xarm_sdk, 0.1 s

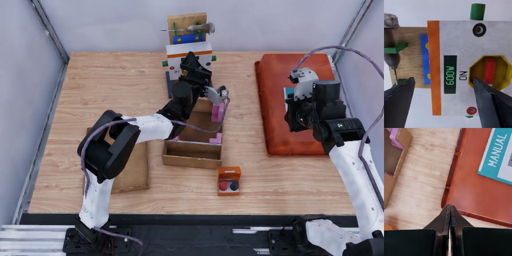R 307 -255 223, 74 20 -64, 27 -96 0, 0. L 517 24 213, 94 -35 2, 2 0 -100, 76. Camera -164 10 947, 51 2 -86, 1 -100 -1
right.set_servo_cartesian([306.8, -255.5, 222.7, 179.9, -50.1, 15.5])
right.set_gripper_position(0)
left.set_servo_cartesian([517.0, 23.6, 212.8, -88.7, 0.2, -110.3])
left.set_gripper_position(748)

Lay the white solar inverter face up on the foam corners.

right.set_servo_cartesian([306.8, -255.5, 222.8, 179.9, -50.1, 15.5])
left.set_servo_cartesian([526.2, 25.8, 205.2, -89.6, 0.4, -110.2])
left.set_gripper_position(756)
